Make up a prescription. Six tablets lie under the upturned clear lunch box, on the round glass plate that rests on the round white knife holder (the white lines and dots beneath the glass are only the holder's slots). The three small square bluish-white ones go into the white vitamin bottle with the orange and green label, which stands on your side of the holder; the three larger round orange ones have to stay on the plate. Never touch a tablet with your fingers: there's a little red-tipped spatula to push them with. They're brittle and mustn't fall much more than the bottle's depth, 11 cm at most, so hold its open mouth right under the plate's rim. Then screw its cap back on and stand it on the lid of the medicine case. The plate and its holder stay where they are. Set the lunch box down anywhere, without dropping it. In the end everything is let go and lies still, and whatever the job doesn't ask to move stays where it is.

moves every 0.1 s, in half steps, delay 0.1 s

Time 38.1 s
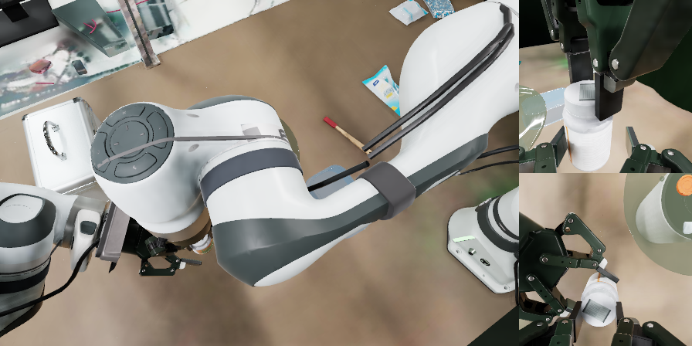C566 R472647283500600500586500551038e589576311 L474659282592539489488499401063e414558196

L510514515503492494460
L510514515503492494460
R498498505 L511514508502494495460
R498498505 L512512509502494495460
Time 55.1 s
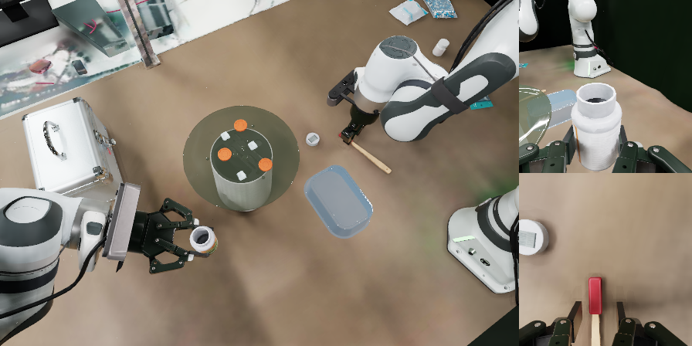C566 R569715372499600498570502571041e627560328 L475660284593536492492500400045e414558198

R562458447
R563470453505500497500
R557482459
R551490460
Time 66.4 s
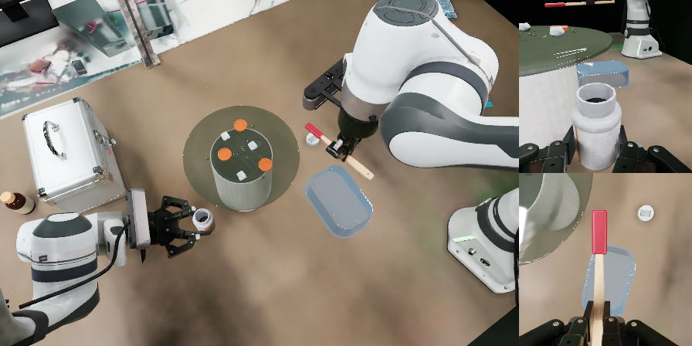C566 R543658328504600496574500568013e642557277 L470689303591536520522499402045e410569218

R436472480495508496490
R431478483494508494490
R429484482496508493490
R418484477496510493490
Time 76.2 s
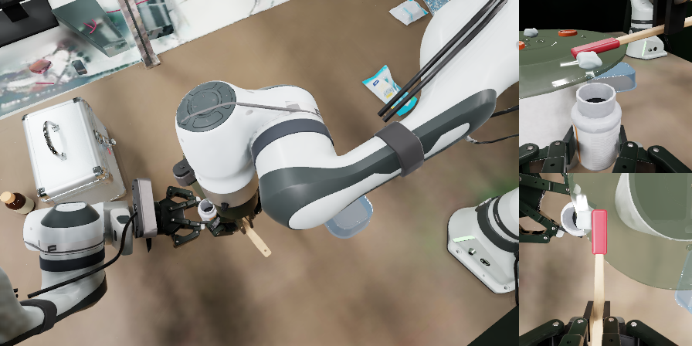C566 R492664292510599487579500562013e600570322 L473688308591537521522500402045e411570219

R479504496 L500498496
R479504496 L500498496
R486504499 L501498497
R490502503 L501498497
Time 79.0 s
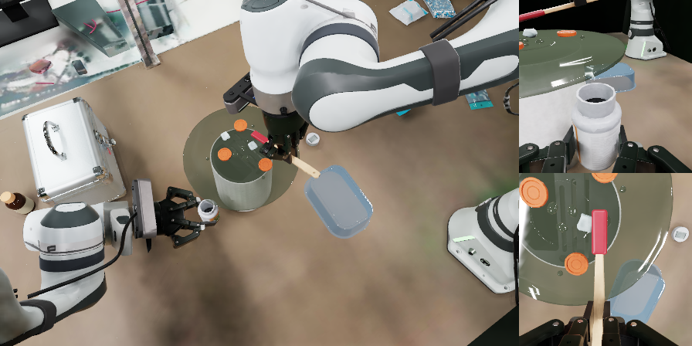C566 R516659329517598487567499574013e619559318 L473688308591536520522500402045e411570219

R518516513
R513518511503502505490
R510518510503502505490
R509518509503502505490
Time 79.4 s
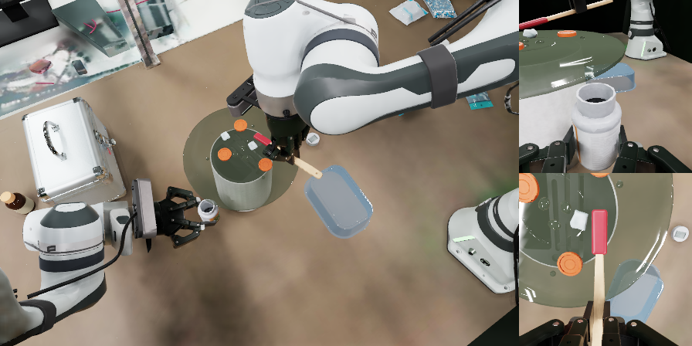C566 R517661329517598486566499575013e619559318 L473688308591537520522500402045e411570219

R508514510503502505490
R507510512503502505490
R507506512503502505490
R507506512503502505490
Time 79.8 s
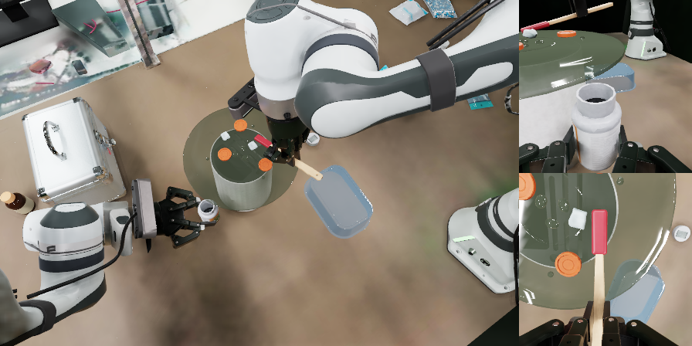C566 R518662329517598486567499575013e619559318 L473688307591537520522500402045e411570219

R506504510503502505490
R506504510503502505490
R506504510503502505490
R506504510503502505490
R506504510503502505490
R508504510
R507500505
R507496501
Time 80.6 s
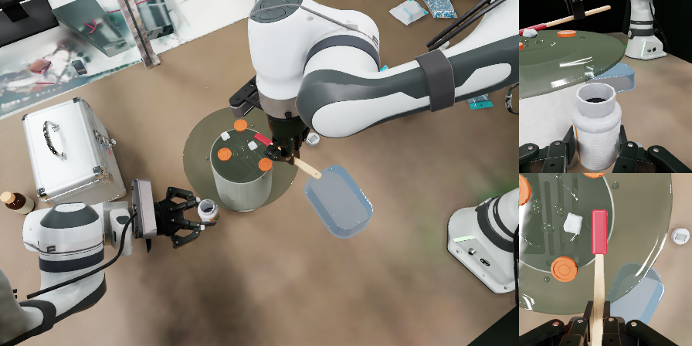C566 R518663331515598487567499574013e620559317 L473688307591537520522500402045e411570219

R505494497
R503494496
R503496496
R503496496
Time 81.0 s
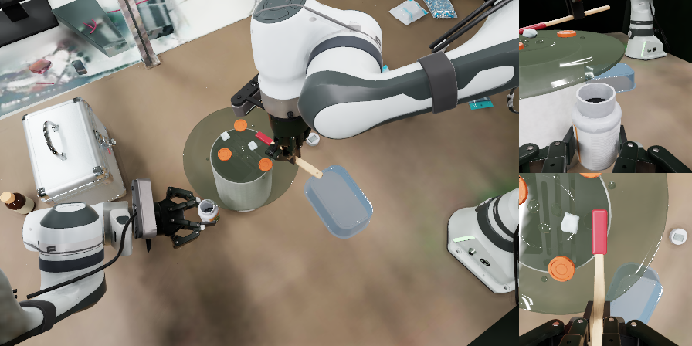C566 R518663331515598488567499574013e620559316 L473688307591537520522500402045e411570219

R503498496
R503498496
R501496497
R501496497
R501496497
R501496497
R501496497
R501496497
R503498496
hold
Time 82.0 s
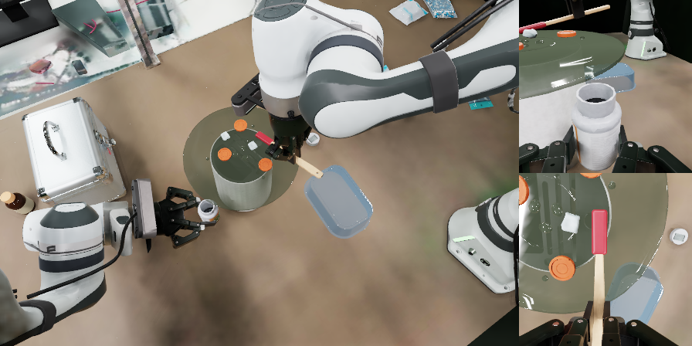C566 R518663330515598487567499574013e620558316 L473688307591537520522500402045e411570219

hold
hold
hold
hold
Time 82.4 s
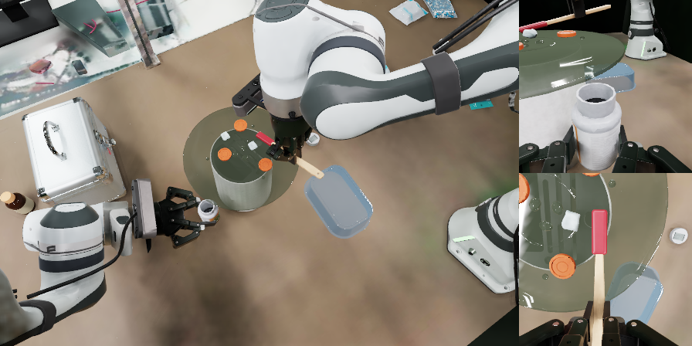C566 R518663330515598488567499574013e621558315 L472688308591537520522500402045e411570219

hold
R497502495 L488504507500496500490
R495502491 L476506514500490500490
R493504488 L479502516500490500490
R492504486 L486498517499492498490
R494504490 L494496515501492497490
R496504493 L498494513501494497490
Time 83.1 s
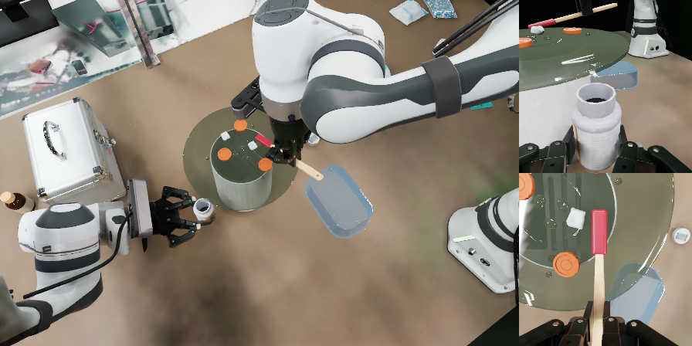C566 R518663328515598488566499575013e620558315 L470688308590537522524500403045e411570219

R490504490 L498494513501494497490
R485506485 L498494513501494497490
R476506477 L498494513501494497490
R471506473 L498494513501494497490
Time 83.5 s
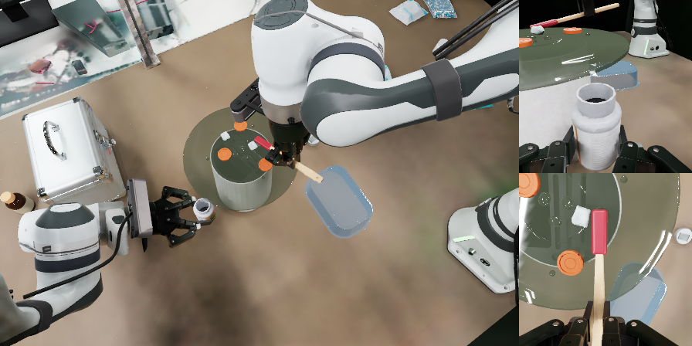C566 R517663327514598488566499575013e620558315 L470688308590537522524500403045e411570219

R466506471 L500496512501494497490
R461506471 L500496509
R456506474 L501498506
R455508477 L502500503
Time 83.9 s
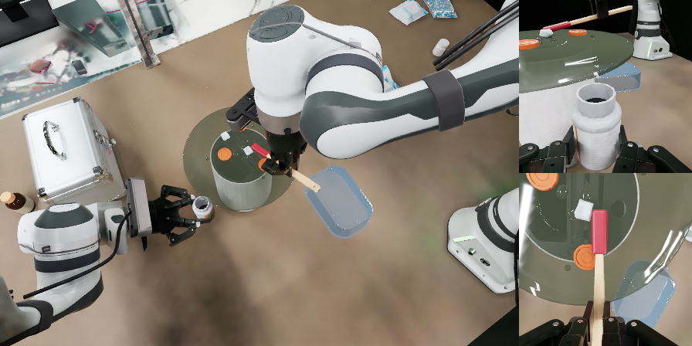C566 R515663321514598488566500575013e619559315 L470688309590536524526500403045e411570219

R454510480 L502500503
R454510482 L502500503
R454510482 L502500503
R455510481
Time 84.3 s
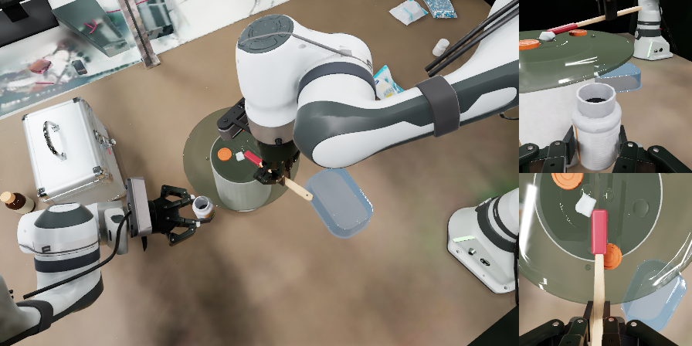C566 R511663317513598488566501575013e617560317 L470688310590536524526500403045e411570219

R455510481502504499490
R457510480
R457512480504504500490
R455512481
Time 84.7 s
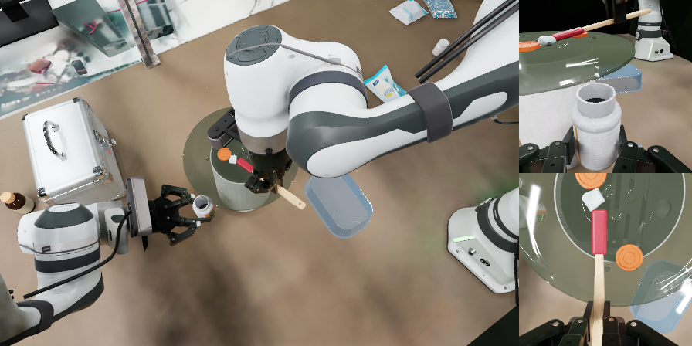C566 R507663313513598488566501575013e614561318 L470687310590536524526500403045e411570219

R455514481504502500490
R454514482
R454512482
R451512482
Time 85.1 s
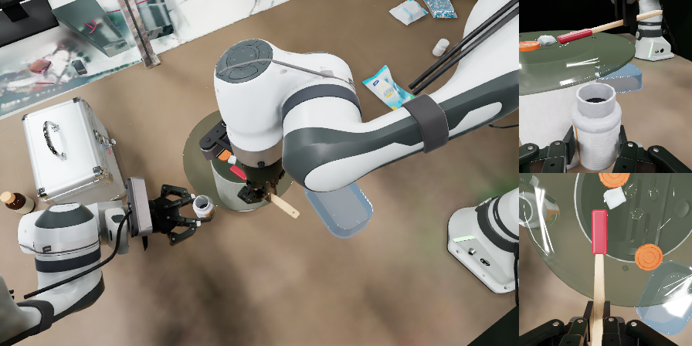C566 R503663308512599489566500575013e611563319 L470687310590536524526500403045e411570219

R451512482
R454512482
R456512483
R461510487503506496490
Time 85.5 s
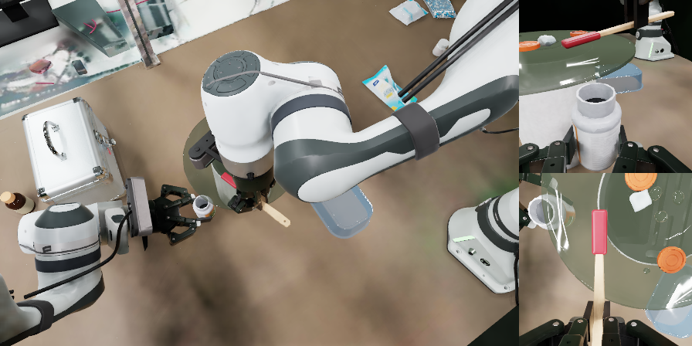C566 R499664304511599489566501576013e608565320 L470687310590536524526500404045e411570219

R466510492503506496490
R475510500503504496490
R476510502503504496490
R476510502503504496490
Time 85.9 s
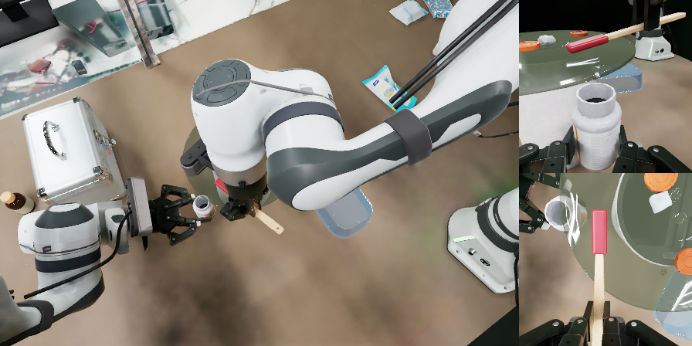C566 R496664301510599489566502575013e605566320 L470687310590536524526500404045e411570219

R475510500504504495490
R473510497503506494490
R478512501503506494490
R482512505502504495490
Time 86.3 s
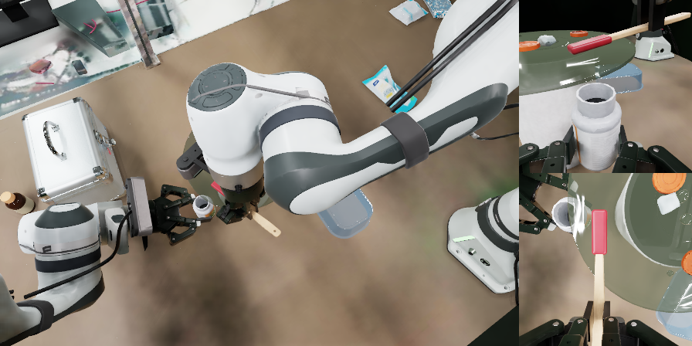C566 R494664299510599489566502575013e604567320 L470687310590536524526500404045e411570219

R485512510502504495490
R487510514503504494490
R489510513503504494490
R488510511503504494490
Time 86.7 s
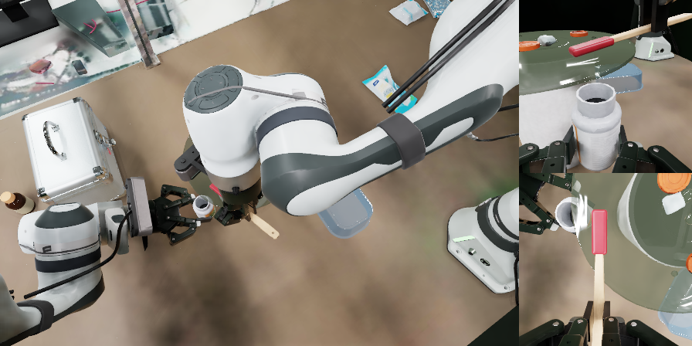C566 R494664299510599489566502575013e603567321 L470688310590536524526500404045e411570219

R488510511504504495490
R488512511504504495490
R488512511503504496490
R488512511502504495490
R488512511502504495490
R488510511502504495490
R488510511503504496490
R488510511503504496490
R494490517503504496490
R498468522503504496490
R518464545503494494490
R537464566502482492490
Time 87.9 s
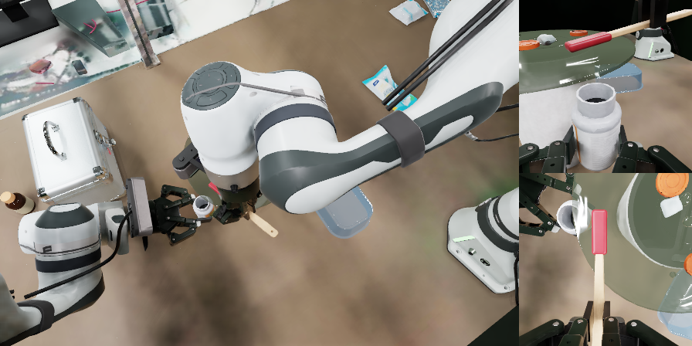C566 R494662301510599489565501576013e604567321 L470688310590536524526500403045e411570219

R539472563501482493490
R547480568499478494490
R556490567498474492490
R555496559498478492490
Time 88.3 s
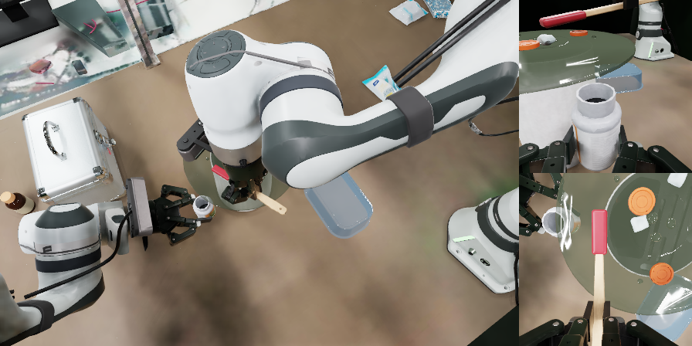C566 R498658311513599491555500583013e607565321 L470688310590536524526500403045e411570219

R562496562498476492490
R565496564499472494490
R559494557499476494490
R559498557499476494490
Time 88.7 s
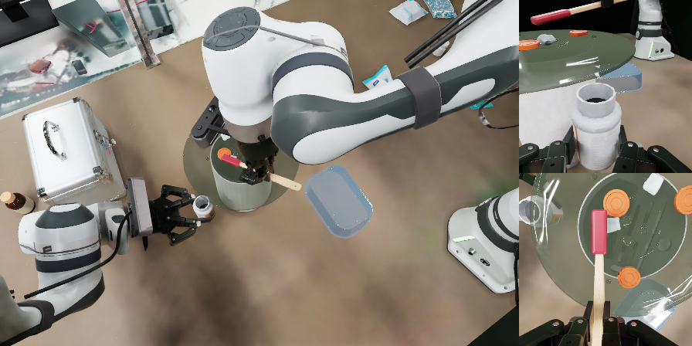C566 R505658321515599492543500590013e612563321 L470688310590536524526500403045e411570219

R553500551499478494490
R550502545499480494490
R538502531499486494490
R526512518499492494490
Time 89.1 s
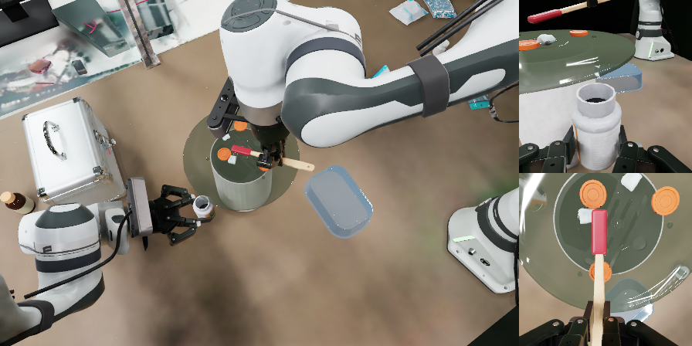C566 R511658328517598494533500594013e615561320 L470688310590536524526500403045e411570219

R517520506500496496490
R513520502
R505520504
R495520507
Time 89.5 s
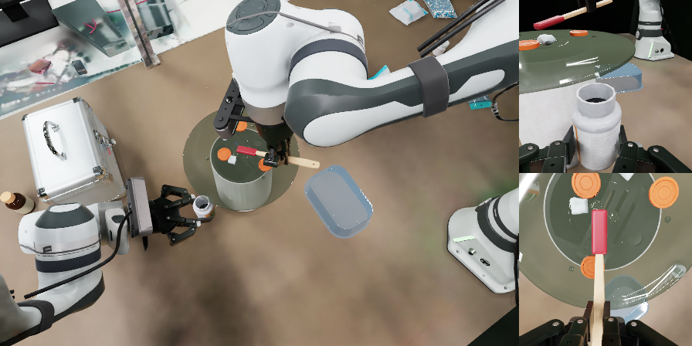C566 R513660328519598494532500595013e615561319 L470688310590536524526500403045e411570219

R489518509
R483516511
R478516514
R476516515
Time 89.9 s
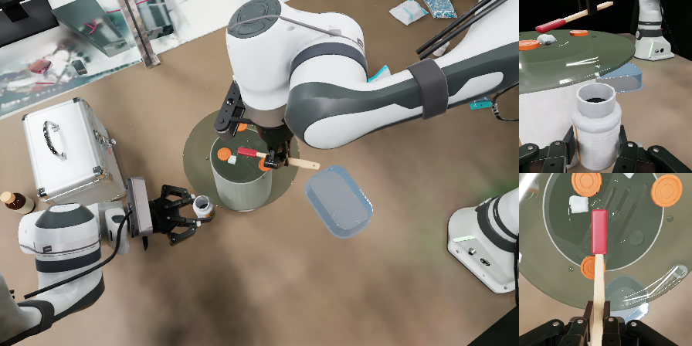C566 R513661328519598494532500595013e615561320 L470688310590536524526500403045e411570219

R476514515
R478512514
R478510514
R480510513
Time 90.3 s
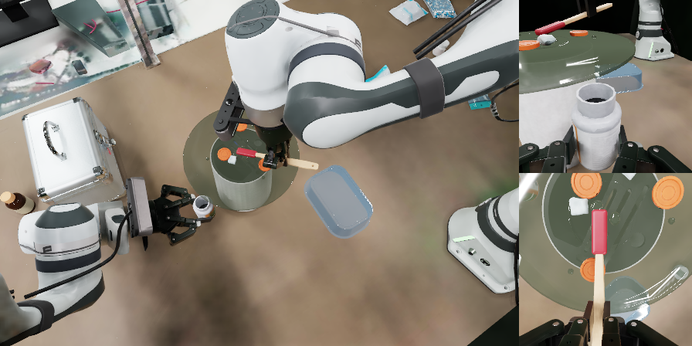C566 R512662328519598493531500595013e615561320 L470688310590536524526500404045e411570219

R480510513
R480510513
R480510513
R480508513
R480508513
R484510509
R488510507
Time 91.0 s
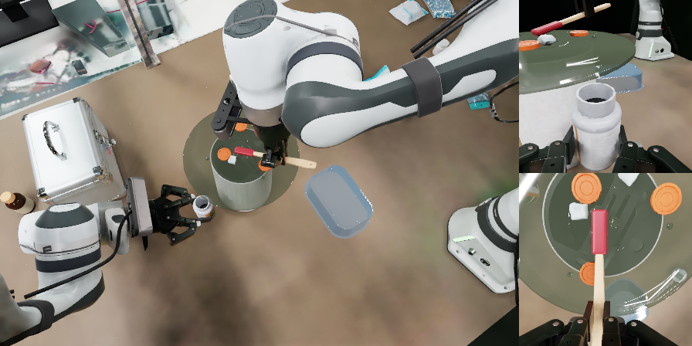C566 R511662329518598494530500595013e614562321 L470688310590536524526500404045e411570219

R490510508
R490508508
R490508508
R490508508
R492508507
R492508507
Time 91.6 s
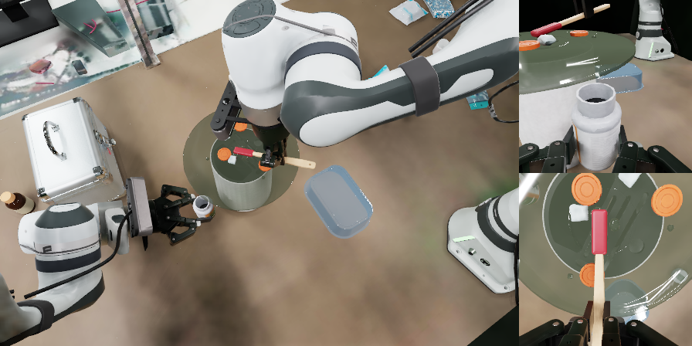C566 R511662330518598494530500595013e614562322 L470688310590536524526500404045e411570219

R493506504
R493504504
R495504503
R495504503
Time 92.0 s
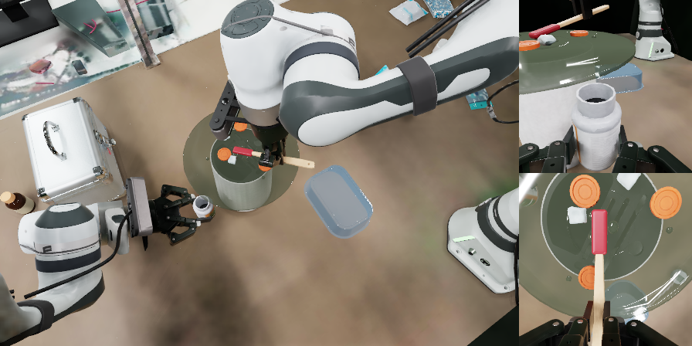C566 R510662330518598494531500595013e613562322 L470688310590536524526500404045e411570219

R497504502
R497504502
R497504502
R497504504
R497504504
R497502502
hold
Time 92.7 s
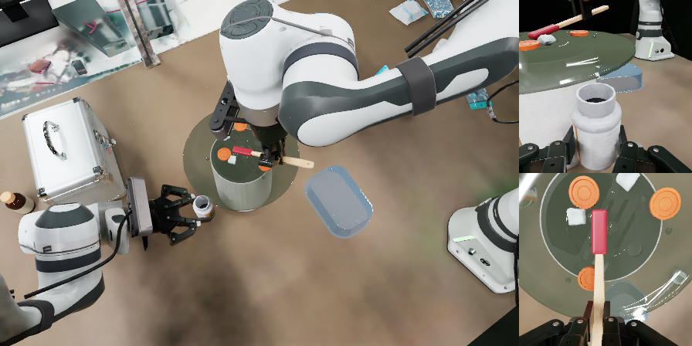C566 R510663330518598494531500595013e613563323 L470688310590536524526500404045e411570219

hold
hold
hold
hold
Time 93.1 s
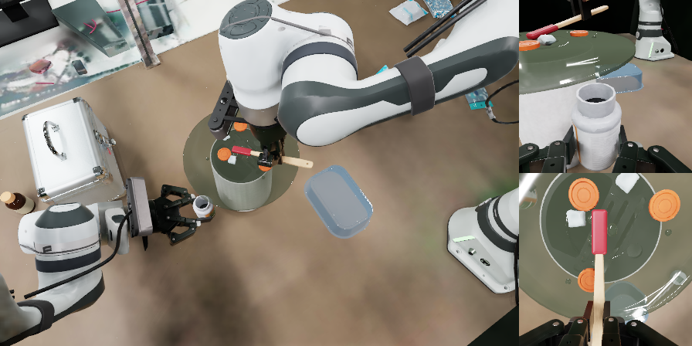C566 R510663330518598495531499595013e613563323 L470688310590536524526500404045e411570219

hold
hold
hold
hold
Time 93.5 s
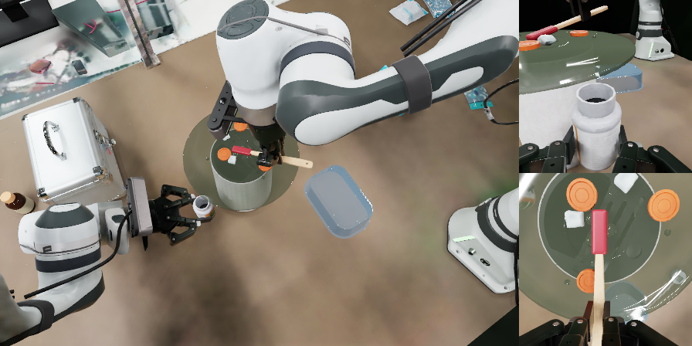C566 R510663330519598494532499595013e612563324 L470688310590536524526500404045e411570219

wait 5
R498502497 L510502492
R495502491 L519502485500504500490
R490502483 L530504479500506500490
R488504475 L534506474500508500490
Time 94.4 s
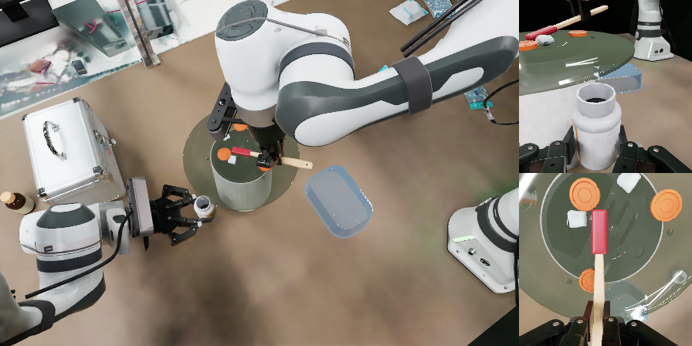C566 R509663329519598494532499595013e612564324 L471688309590536523525500403045e411570219

R485504469 L533504473501508502490
R484504468 L530504472501506502490
R485504469 L521502479
R487502473 L512500484
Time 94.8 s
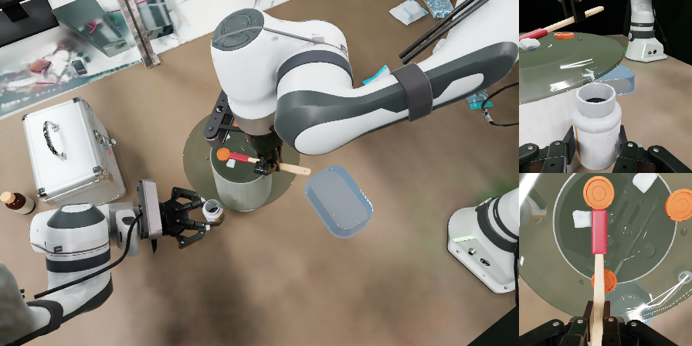C566 R508663325519598495532499595013e611564324 L476688307591535520522500402045e412570220

R489502476 L503498489
R490502478 L500500491
R490502478 L500500491
R490502478 L500500491
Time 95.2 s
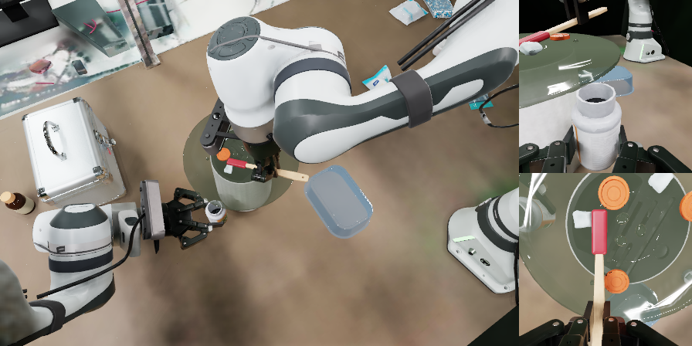C566 R507663322519598494532499595013e610564323 L477688307591535520521500402045e412570220

R490502483 L500500491
R493502488 L500500491
R494502494 L500500491
R495502496 L500500491
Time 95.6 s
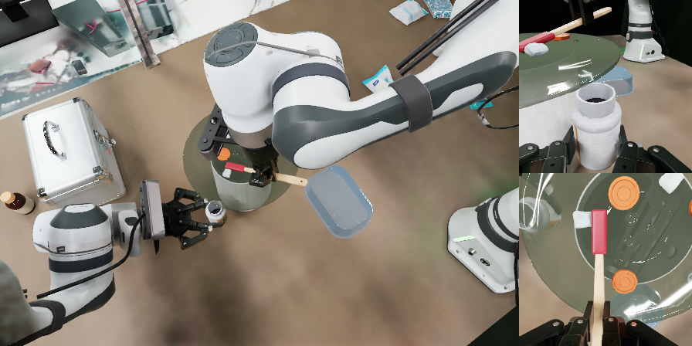C566 R506663320519598495532499595013e610564323 L477688307591535520521500402045e412570220

R496502497 L498498492
R495502496 L499496494
R497502495 L497494495
R497502495 L498492497
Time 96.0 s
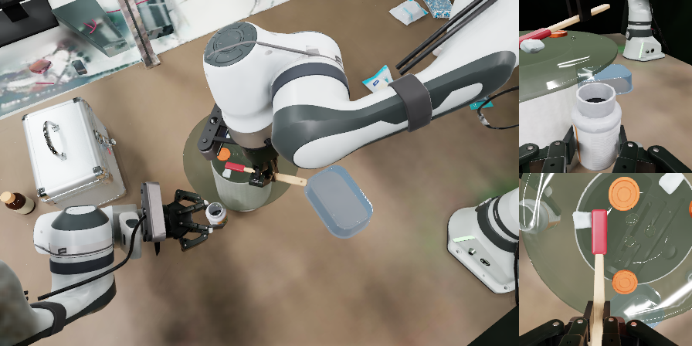C566 R506663320519598494532499595013e610565323 L477689306591536520521500402045e412570219

R498502497 L499492498
R498502497 L499492498
R497502495 L499492498
R497502495 L499494498
R497502495 L499494498
R497502495 L499494498
R497502495 L499494498
R498502497 L499496498
L499496498
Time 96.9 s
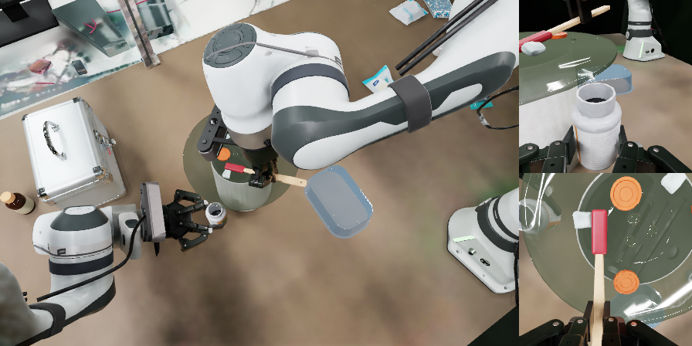C566 R506663319519598494531499595013e609565323 L477688306591536520522500402045e412570219

hold
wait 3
R495506498501500502490
R492510493501500506490
R489510481501500506490
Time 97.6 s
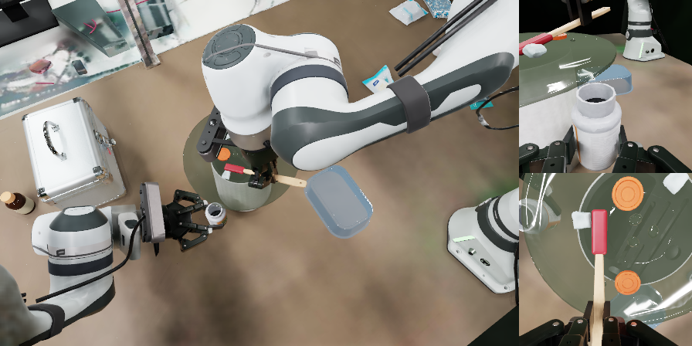C566 R506663319519598494531499595013e609565323 L477688306591536520522500402045e413569218

R485510474501500506490
R486510467501500506490
R484510463501500506490
R483510466501500506490
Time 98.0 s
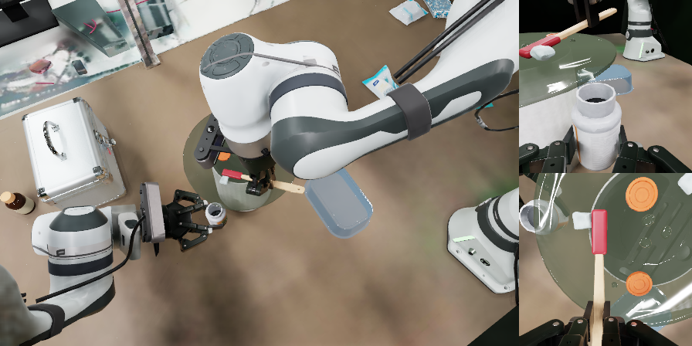C566 R504664315518598495531500595013e608565322 L477688306591536520522501402045e413569218

R485510469
R486508476
R490508485
R488508486
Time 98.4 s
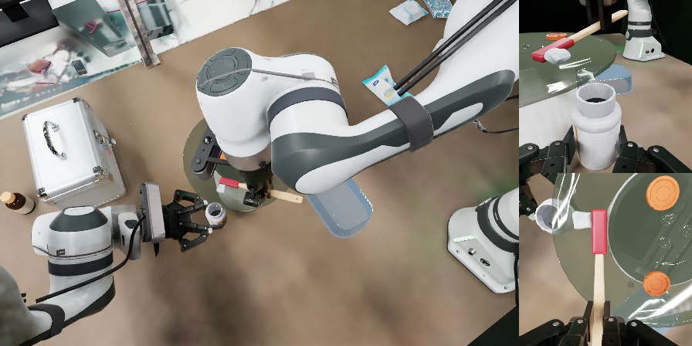C566 R503664311518598495531499595013e607565322 L477688306591536520522501402045e413569218

R487508484
R485508481
R486508478
R487508484
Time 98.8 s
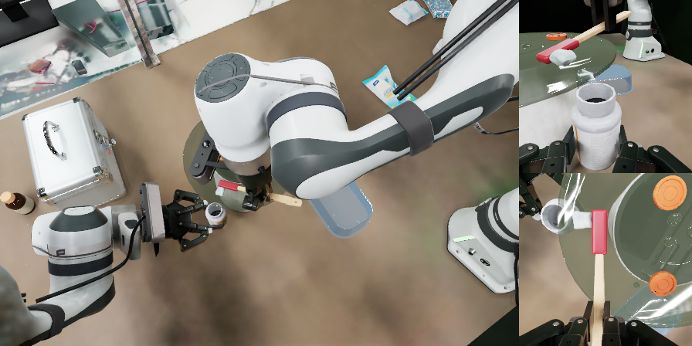C566 R503664309517598496531499595013e607565321 L477688306591536520522501402045e413569218

R490506490
R491506496
R492506498
R492506498
R492506498
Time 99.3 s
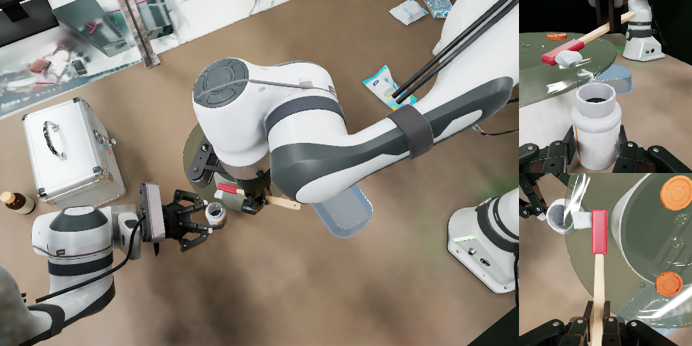C566 R502664308517598495531499595013e606566321 L477688306591536520522500402045e413569218

R494506497
R496504497
hold
hold
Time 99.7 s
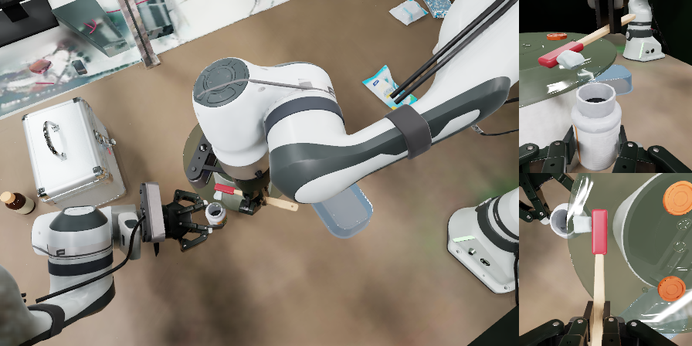C566 R501665308516599495531500595013e606566322 L477688306591536520522500402045e413569218

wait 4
R504502500
R504502500
R504502500
R502502495
R501500490
R498500485
R497500483
R495500482
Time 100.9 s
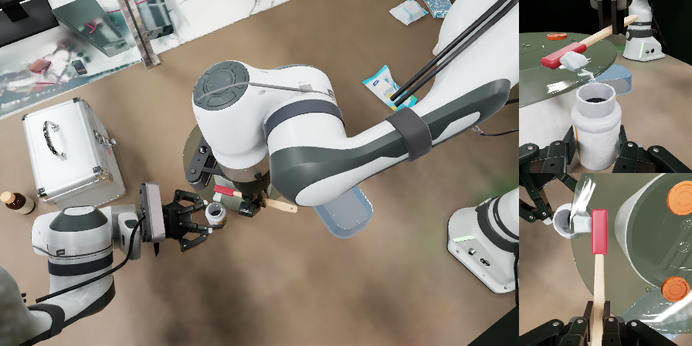C566 R501665306516599495531500595013e606566321 L477688306591536520522500402045e413569218

R493498483
R493498483
R490498483
R489496483
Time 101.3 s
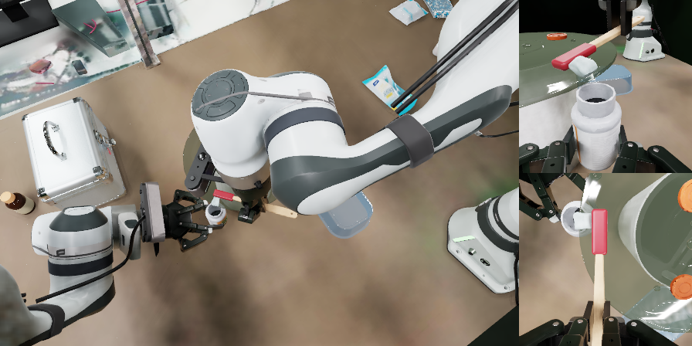C566 R501665303516599496531499595013e605566321 L477688306591536520522500402045e413569218

R488496482
R488496486
R489494492
R487494498
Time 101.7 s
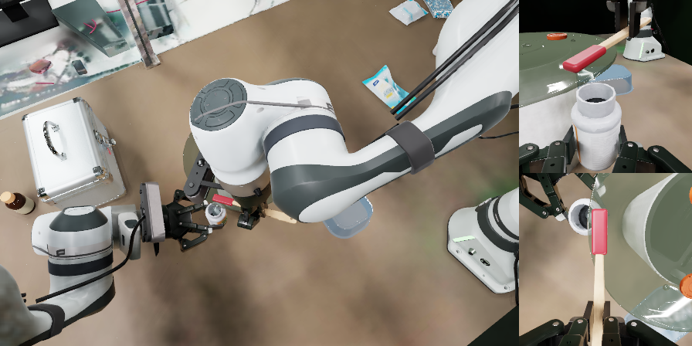C566 R500666301516599496531499595013e605566320 L477688306591536520522500402045e413569218

R489492501
R493474513499502498490
R497454524
R502444540498516497490
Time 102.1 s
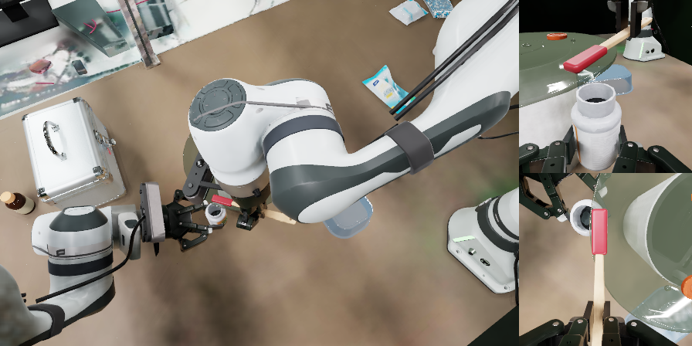C566 R500665301515599496532499595013e605566321 L477688306591536520522500402045e413569218

R508440555496530493490
R511450558493542492490
R513458552491548491490
R514464545490550490490
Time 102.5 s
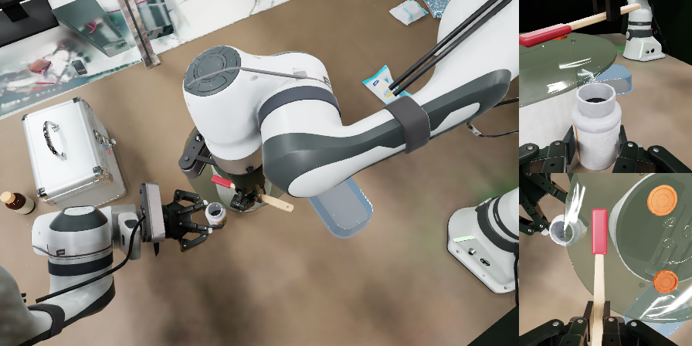C566 R499661309516598493544499590013e605567322 L477688306591536520522500402045e413569218

R513468541490550490490
R513468536488550491490
R510468535489550492490
R510470535489552492490
